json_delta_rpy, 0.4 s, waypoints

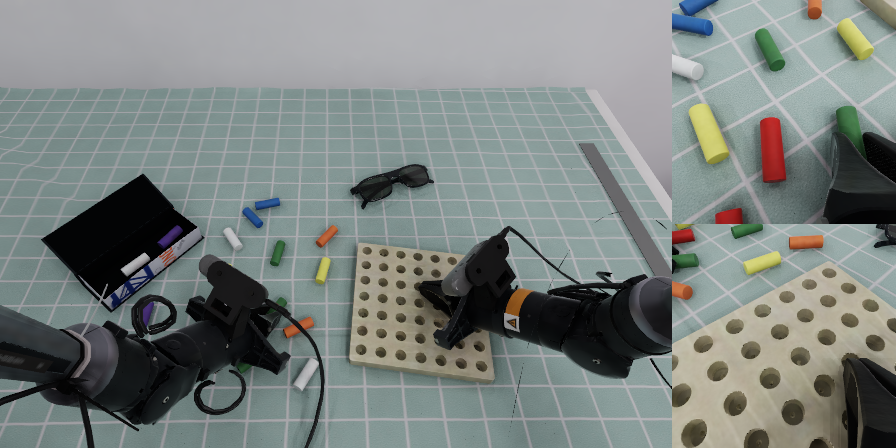R 332 -113 25, 57 60 -56, 72 -69 -1, 0. L 301 110 12, 63 -42 -66, -56 -83 0, 12. Camera 25 32 554, 63 -2 -78, -2 -100 2

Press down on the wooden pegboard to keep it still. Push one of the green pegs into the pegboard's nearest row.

{"right": {"position": {"x": -4.1, "y": -3.9, "z": -6.0}, "rotation": {"roll": -1.5, "pitch": 1.6, "yaw": -0.5}}, "left": {"position": {"x": -5.2, "y": -9.9, "z": 25.0}, "rotation": {"roll": -6.4, "pitch": 6.3, "yaw": 7.1}, "grip": 0.00}}
